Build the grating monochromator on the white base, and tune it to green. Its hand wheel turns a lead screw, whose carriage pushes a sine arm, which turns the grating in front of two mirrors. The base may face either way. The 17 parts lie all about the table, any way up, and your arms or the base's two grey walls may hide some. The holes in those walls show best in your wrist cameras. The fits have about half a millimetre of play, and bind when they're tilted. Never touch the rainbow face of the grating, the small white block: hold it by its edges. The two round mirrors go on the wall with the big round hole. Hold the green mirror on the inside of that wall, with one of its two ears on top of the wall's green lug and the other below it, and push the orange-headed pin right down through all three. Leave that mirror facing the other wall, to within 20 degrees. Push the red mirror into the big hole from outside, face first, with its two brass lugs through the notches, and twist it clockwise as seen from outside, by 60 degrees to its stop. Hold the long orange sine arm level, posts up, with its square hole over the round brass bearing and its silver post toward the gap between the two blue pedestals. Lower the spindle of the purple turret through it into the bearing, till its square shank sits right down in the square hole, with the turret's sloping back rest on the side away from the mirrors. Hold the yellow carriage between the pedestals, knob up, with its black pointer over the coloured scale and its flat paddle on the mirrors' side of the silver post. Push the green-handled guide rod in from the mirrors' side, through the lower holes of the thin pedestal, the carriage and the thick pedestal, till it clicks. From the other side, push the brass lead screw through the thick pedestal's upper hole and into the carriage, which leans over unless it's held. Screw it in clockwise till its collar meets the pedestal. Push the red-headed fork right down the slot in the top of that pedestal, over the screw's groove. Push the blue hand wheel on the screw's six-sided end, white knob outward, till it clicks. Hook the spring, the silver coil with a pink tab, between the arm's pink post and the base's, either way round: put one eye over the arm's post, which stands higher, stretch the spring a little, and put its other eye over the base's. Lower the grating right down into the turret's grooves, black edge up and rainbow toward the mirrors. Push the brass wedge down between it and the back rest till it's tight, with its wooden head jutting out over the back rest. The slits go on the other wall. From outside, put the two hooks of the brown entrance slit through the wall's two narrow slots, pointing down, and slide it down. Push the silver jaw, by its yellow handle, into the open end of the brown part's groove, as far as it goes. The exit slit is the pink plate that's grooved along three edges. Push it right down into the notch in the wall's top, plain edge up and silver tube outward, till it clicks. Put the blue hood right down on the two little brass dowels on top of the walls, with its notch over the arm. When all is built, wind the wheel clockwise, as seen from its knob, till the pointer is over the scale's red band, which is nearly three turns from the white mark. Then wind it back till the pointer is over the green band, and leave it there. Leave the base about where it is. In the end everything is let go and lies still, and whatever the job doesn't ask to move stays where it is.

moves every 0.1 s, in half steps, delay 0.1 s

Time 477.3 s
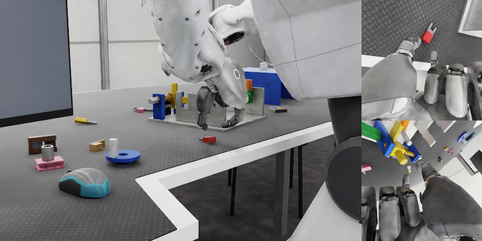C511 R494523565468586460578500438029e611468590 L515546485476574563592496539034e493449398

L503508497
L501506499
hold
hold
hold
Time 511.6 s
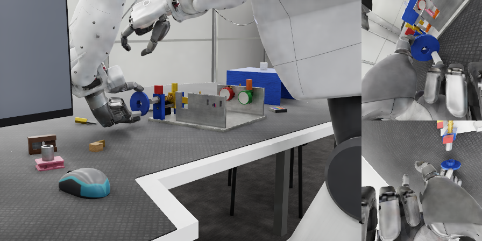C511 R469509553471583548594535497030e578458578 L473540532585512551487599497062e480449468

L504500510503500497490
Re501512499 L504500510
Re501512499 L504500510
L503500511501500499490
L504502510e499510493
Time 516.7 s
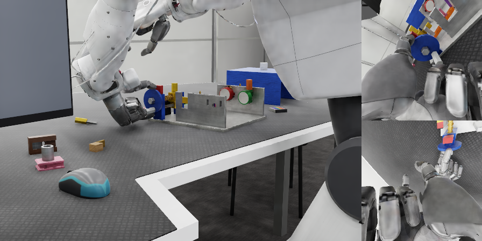C511 R469509553471583548594535497030e578460578 L481540546585506552492600502062e482455470

hold
hold
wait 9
R510498504494504497500 L503498503501500501520
R520496511490506496500 L501498501501500501520
R524494516489504497500 L501500501500500500513
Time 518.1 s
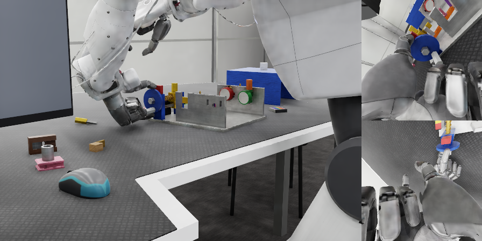C511 R470509554473584546594533495030e579460579 L481540546585506552491600502070e482455470

R517496511492502497500
R516496510492504497500
R520494511490506496500
R523494517487506496500
R523494517487506496500e524516510
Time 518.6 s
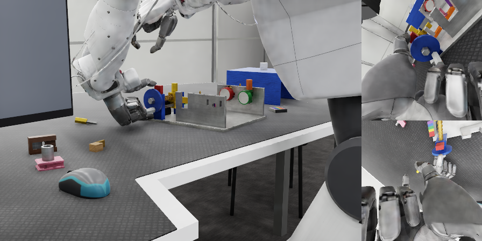C511 R475507557477589539595529488030e584460582 L481540546585506552491600502077e482455470

R524496516487506496500e524516510
R516498507492504497500
R514496509493504499500 L493496499
R520496511490504496500 L487492499
R523496517487506496500 L483490500
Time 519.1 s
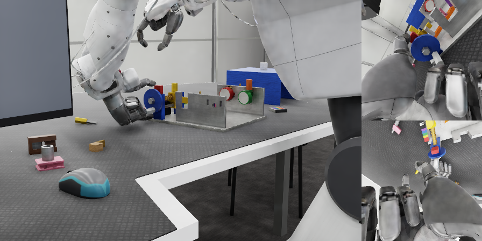C511 R481505561482594530595524480030e590462585 L480539546585506552491600502077e482455470

R523494514487506496500 L483490500
R524494516487504496500 L484492499
R517496511492502497500 L489494497
R516496510493504499500 L490486499
R517496509492504497500 L487478499
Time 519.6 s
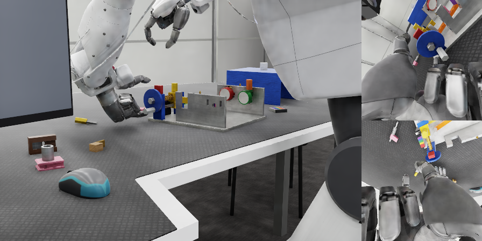C511 R485504565486596522595520475030e595462587 L477537546585506552491600502077e482455470

R520496514490506496500 L487474499
R520496511490504496500 L487474499
R518496513490504496500 L487474499
R518494513489504497500 L487474499
R514496509493504499500 L490482499
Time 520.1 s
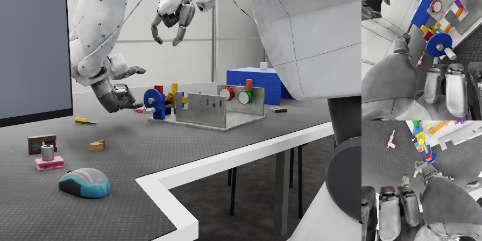C511 R490502568490599514594514470030e599462589 L474531545585506552491600502077e481450468

R513498507494504497500 L499480499499504504500
R516496510492504497500 L504476499497506506500
R517496511492504497500 L503472500499504504500
R516496510492504497500 L504472496499504504500
R516496510492504497500 L503472497497504506500
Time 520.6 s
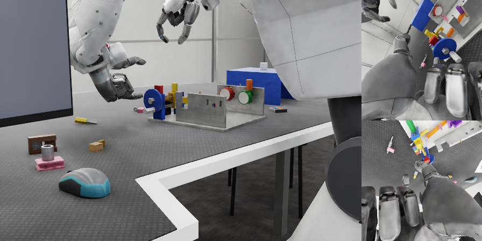C511 R494501571493600507593509465030e603462590 L474524545587509549488599501077e480444467

R517496511492504497500 L503472500497504506500
R516496510492504497500 L504472499499506504500
R513498507493502499500e511484506 L503478497499504504500
R517496509492502497500e516482507 L506480497497506506500
R521492516489504497500 L506480497496508510500
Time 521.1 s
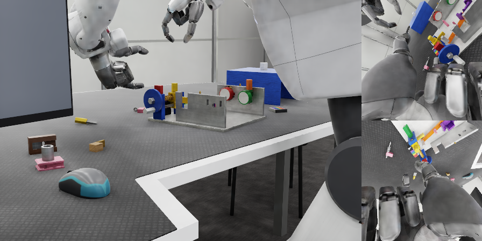C511 R498500573496600499592504462030e606460591 L476518545588514545484599500077e480437466

R523494517487506496500 L507478499496510510500
R524496516489506494500 L508478497496510510500e510464516
R523494514487506496500 L510478499496510510500e513462516
R516496510492504497500 L507482501499508507500
R516496510492504497500e514482506 L506488497499508507500
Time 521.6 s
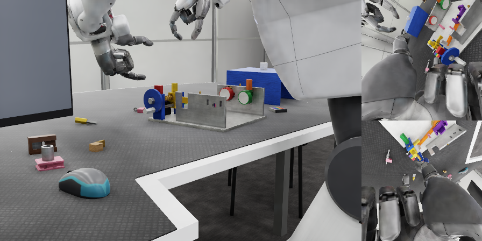C511 R504498577499599489590496457030e611459592 L478512544590523537476597498077e482429467

R521494513489504497500e518478507 L506488497497510508500
R523492517489506497500 L506486500497510508500
R523494514487506496500 L506488497496510510500
R524494516487506496500 L506488497497510511500e514472517
R517496511492504497500 L504492499499506507500e514478517
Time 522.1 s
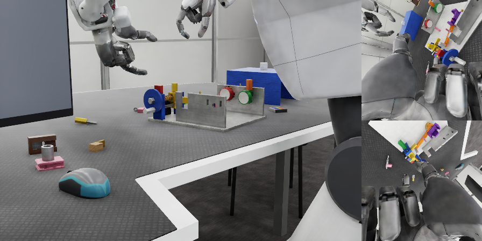C511 R509496581502598478588488454030e616456593 L479509544591532528468595498077e483424469

R516496510492504497500e511482503 L506492500499508507500
R520496511490504496500e514480503 L504492499499510510500
R523492517490506496500 L503490500499510510500
R524494516487506496500 L503492500499510510500
R523494517487506496500 L504492499499510510500
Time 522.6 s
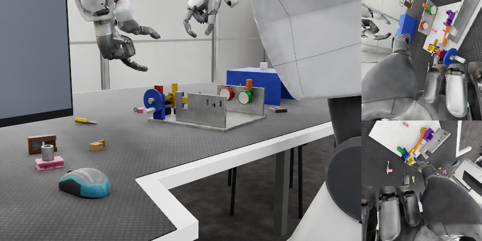C511 R514495585504595469585481452030e620453594 L481507543590539520460592500077e486419471

R516496510492504497500 L503494500499506507500
R516496510492504497500e511482503 L500494500499508507500
R521494513489504497500e514478503 L500494500499510510500
R523492517489506497500 L501494501500510511500
R523494514487506496500 L501494501500510511500
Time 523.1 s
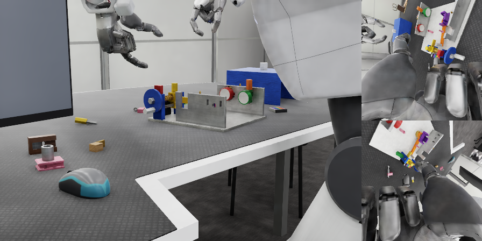C511 R519494589506591460583473450030e623451594 L481505543588547512453588503077e488416473

R523494514487504496500 L500494500499510510500
R516496510492504497500 L500496500500506506500
R516496510492504497500e508480500 L501498501501508507500
R520494514490504496500e511476500 L501498501501510510500
R521492518489506497500 L500496503500510511500
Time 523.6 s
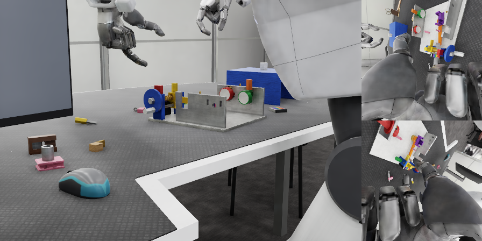C511 R524492592507586450579465450030e626449594 L482505543584554505446584507077e489414474

R524494516489506497500 L499496501499510510500
R524494516487506496500 L500496503500510508500
R516496510492504497500 L500496503501508507500
R516496510492504497500e506482500 L499496504501508510500
R521494513489504497500e507478499 L499498504500510511500
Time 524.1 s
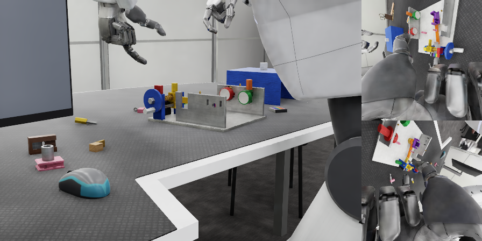C511 R530491597507581442576457451030e629447594 L482504543579561497440579512077e491412475

R521492516489506497500 L499496504500512511500
R523494514489506494500 L497496506501514513500
R517496511492504497500 L497498506503510508500
R506498503 L497498508503516514500
Re497480500 L494498514504524524500
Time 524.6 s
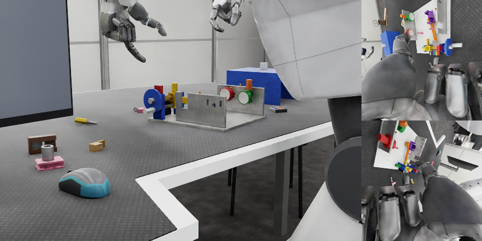C511 R535489600507575434573451452030e631445594 L481504544572569489434572520077e493410477

Re496476499 L494496520506526525500
R499496501 L494498520506528525500
L494498523507528524500
L494498525507528524500
L494500528507528524500
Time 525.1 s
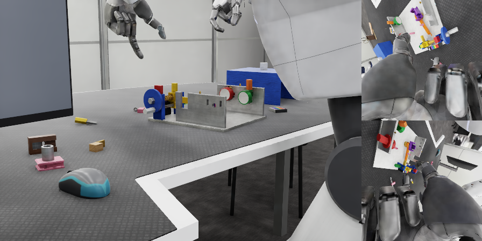C511 R535490600507575434572451452030e631442594 L480503549550584478427554541077e497408481

Re496478499 L496500530508526523500
Re494476500 L499500518506516514500
L499500518506516511500e494506497
L497502525507522516500e493510499
L497502520506516514500
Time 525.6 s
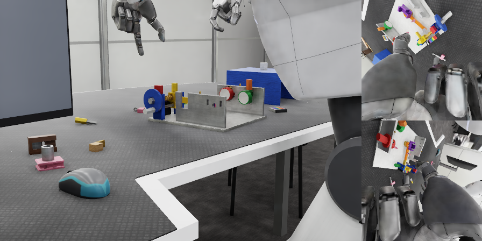C511 R534489600507575434573451452030e630440594 L479504555530592475429539559077e500408484

L500502523506516514500
Re493478499 L501504527507520516500
Re493478499 L501504524507520513500e494510503
L501504524507518513500e490512499
L500506525508518514500
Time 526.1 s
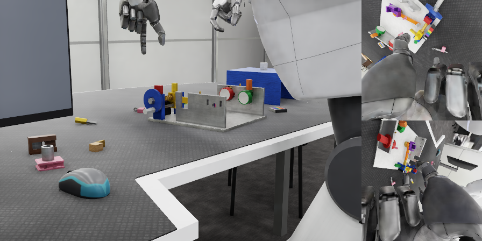C511 R534489600507575434573451452030e630437594 L479505561513597477436526573077e500409486

L503506528508520514500
L504508527507518513500
Re493480499 L506508525507518513500e494516506
Re493480499 L506510525507518513500e490518501
L503506517506512509500
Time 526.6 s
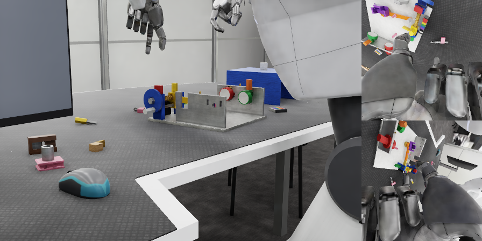C511 R535490600507575434572451452030e629435593 L479507568497599483448513585077e500412488

L506508517504512507500
L506510523506514511500
L507512524506516511500e494520506
L506510520506514509500e487520499
Re492482497 L506514517506512509500
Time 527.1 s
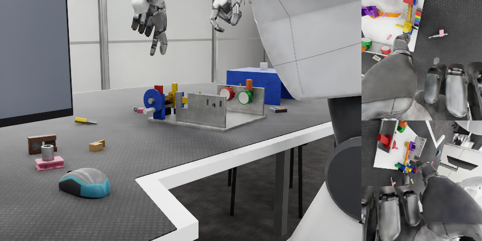C511 R535489600507575434572451452030e629435593 L481509573486598489459504591077e500415490

Re492480497 L507514521506514509500
L510516521504514510500
L510516521506514511500e493524504
L506510514504510507500e484522496
L501514510503506503500
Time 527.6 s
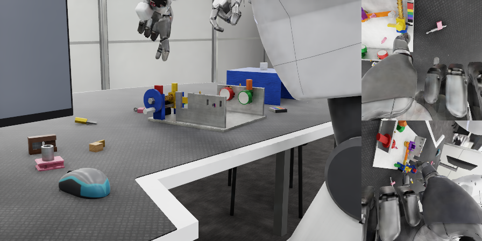C511 R535489600507575434573451452030e628433593 L483513579476597497471496596077e499419492

L506518514504510504500
Re492484497 L511522517504512507500
Re492482497 L510520518506512509500
L508520517506512509500e492528503
L506512509501508504500e486524494
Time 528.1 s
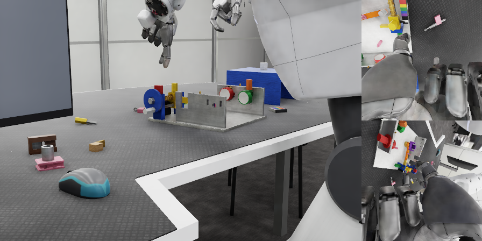C511 R534489600507575434573451452030e628430593 L484518583471596503481491598077e500424494

L503516506501504501500
L504522510504506504500
L507526510503508506500
L507524510503508506500
Re492484497 L507526510503508506500e493532501
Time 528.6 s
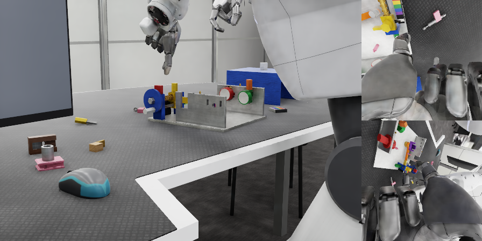C511 R535489600507575434572451452030e627430593 L486523585467594508488488599077e499430495

Re492484497 L507526510501508504500e490536499
L504526510503506503500
L504518507
L504520504501502501500
L501524504501502501500
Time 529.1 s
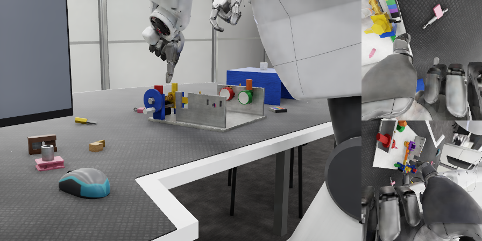C511 R535489600507575434573451452030e627428592 L487529587465593511494485599077e498437496

L503528503500504503500e496534499
L503526503e493534496
Re492486497 L501526501501502501500
Re492486497 L503524503
L503522503
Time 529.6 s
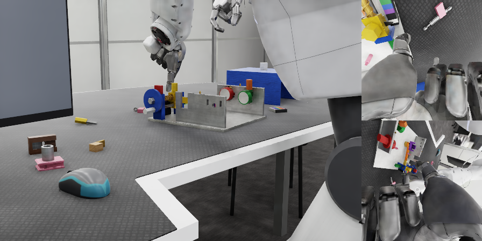C511 R535489600507575434572451452030e626427592 L488536588463592513497485599077e498443496

L501518504
L500516503501502501500
L501514501e494522491
L501512501e493524490
L499512499
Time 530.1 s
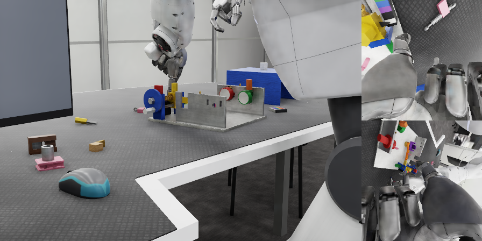C511 R535490600507575434572451452030e626426592 L488540589463592515498484599077e499448496

L500512500
Re492488497 L500510500
Re492488497 L501510499
L500508500
L500508500e496520493
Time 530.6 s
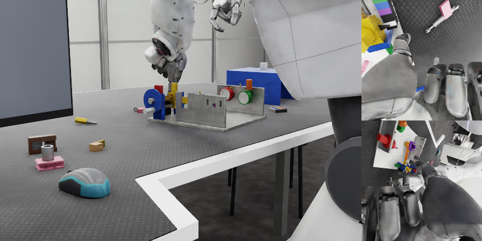C511 R534489600507575434573451452030e625425591 L488543589463592514498484599077e499451496

L500508500e494520491
L497510497
L500508500
L501508501
L501508501
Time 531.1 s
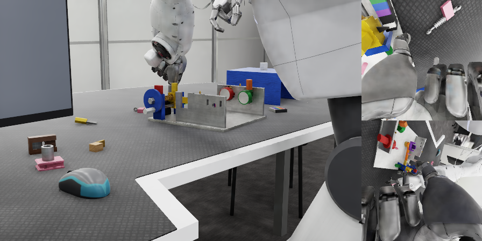C511 R535490600507575434572451452030e625425591 L488545589463592514498484599077e499454495

L500508500
Re492490497 L500508500e497518492
Re492488497 L500508500e497518492
L497508497
hold
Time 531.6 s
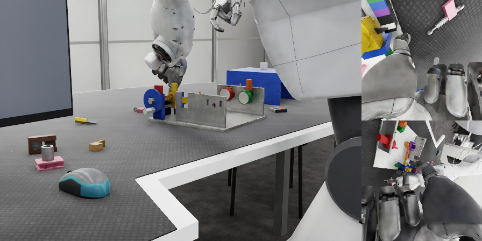C511 R534489600507575434573451452030e624423591 L488547589463592514498484599077e499457494

hold
hold
hold
hold
hold
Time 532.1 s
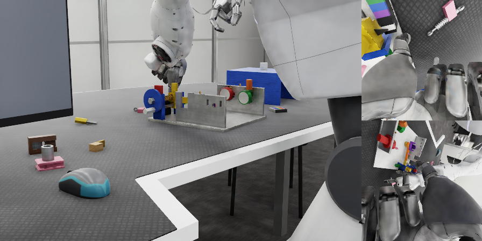C511 R535489600507575434572451452030e624423591 L488547589463592514498484599077e499458494

hold
L496506501500500500460
L492512500501500501460
L492512500501500501465
L492510500500500500484
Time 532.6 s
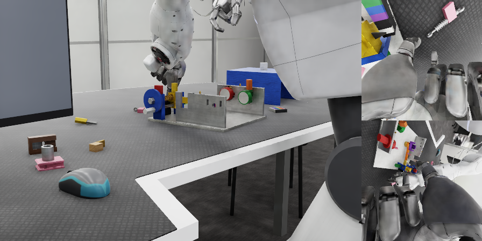C511 R535489600507575434572451452030e624423591 L487548589462591515498483599031e499459495

L493510499500500500493
L493510499
L493508501
L494508500
L494508500e500518494
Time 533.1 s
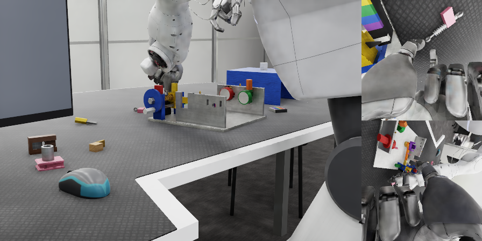C511 R535489600507575434572451452030e624423591 L485551589462591515498483599018e501461495

L494506500e501518493
L494508497
L496508499
L497508500
L499508501
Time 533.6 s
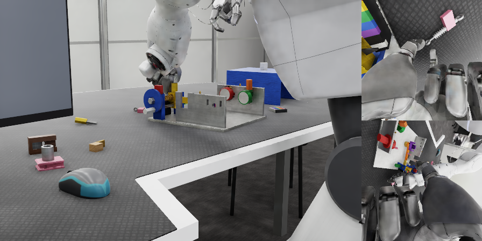C511 R535489600507575434572451452030e624423591 L484553589462591515498483599018e501464494

L499508501
L497508500
L496508501
L496508501
L500506500
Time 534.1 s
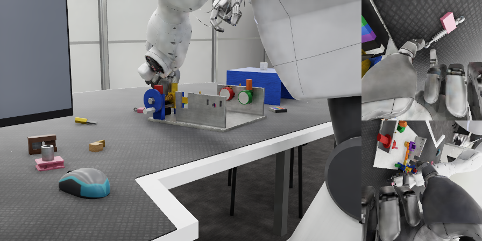C511 R535489600507575434572451452030e624423591 L483555590462591515498483599018e503466495

hold
hold
hold
L500500500499500501481
L500500500499500501481
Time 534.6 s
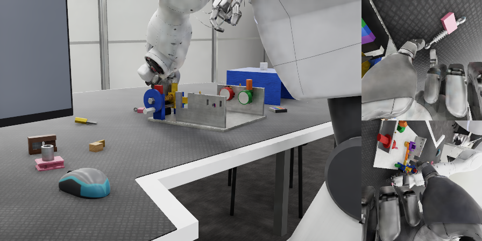C511 R535489600507575434572451452030e624423591 L483555590462591515498483599010e504467495

hold
hold
hold
hold
L500502500
L500506500
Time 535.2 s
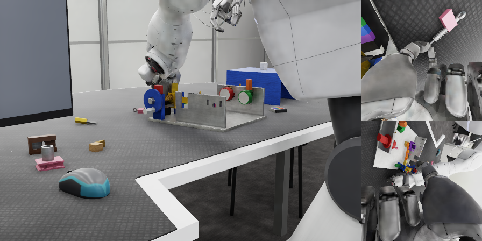C511 R535489600507575434572451452030e624423591 L483555590462591514498484599000e504467495

L500506500
hold
L503504497
L503504497
hold
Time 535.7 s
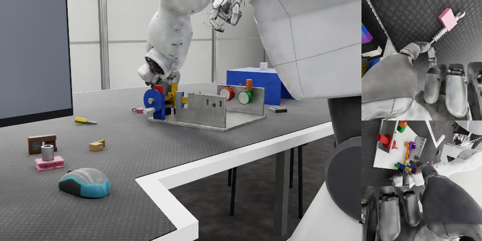C511 R535489600507575434572451452030e624423591 L483555590461591515498483599000e504467496

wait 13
L501490499
L501478499
L497472500
L496470501
L497470503
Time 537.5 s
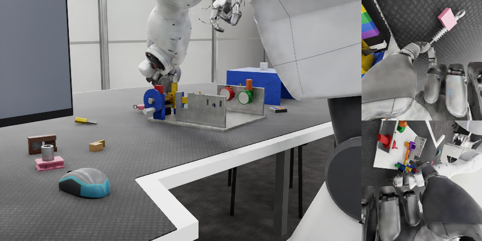C511 R535489600507575434572451452030e624423591 L483552589462591514499484599000e501464495

L497470503
L497482500
L497492500
hold
hold
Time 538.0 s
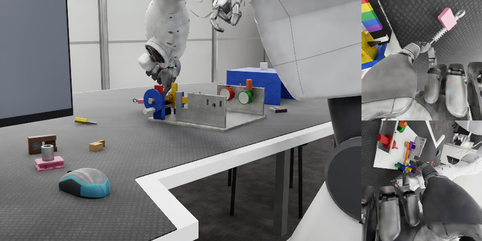C511 R535489600507575434572451452030e624423591 L483547589462591514499484599000e499460494

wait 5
L499488501
L499476501
L499472501
L500472500
L500472500
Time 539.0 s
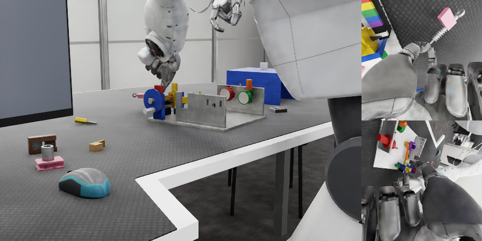C511 R535489600507575434572451452030e624423591 L483543590462591514498484599000e497457493

L499472499
L499476499
L499474501
L500472500
L500472500
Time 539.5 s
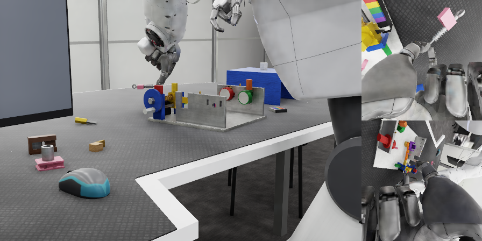C511 R535489600507575434572451452030e624423591 L483535590462591514498484599000e495452491

L497472500
L500472500
L500472500
L500476500
L500476500
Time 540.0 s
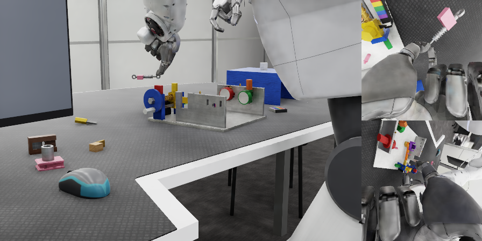C511 R535489600507575434572451452030e624423591 L483528590462591514498484599000e493447490

L500474500
L500472500
L500472500
L500472500
L500472500
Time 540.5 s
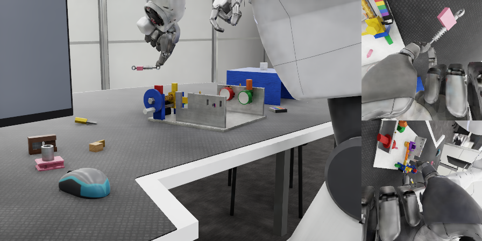C511 R535489600507575434572451452030e624423591 L483521590462591514498484599000e491443488

L499476499
L499488499
hold
hold
hold
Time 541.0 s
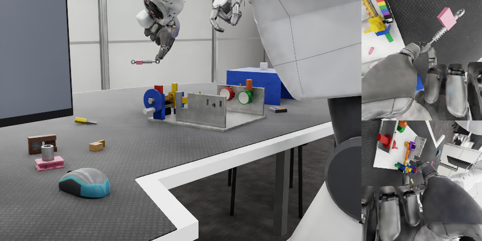C511 R535489600507575434572451452030e624423591 L483517590462591514498484599000e491441487

L503502500501500499500e499502499
L510504499501498493500e497504497
L520508497503496486500e496508496
L530512496503494480500e496512493
L535514496503492475500e494514491
L542514494504490467500e492518489
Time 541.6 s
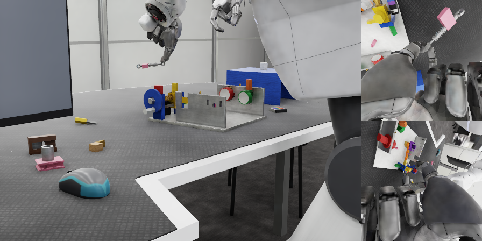C511 R535489600507575434572451452030e624423591 L488519589472595515493483598000e490443486

L548512495506488463500e490520484
L552510493506486458500e489524483
L555506493507484453500e489526480
L555500493507480451500e489528477
L554494495504478448500e489530477
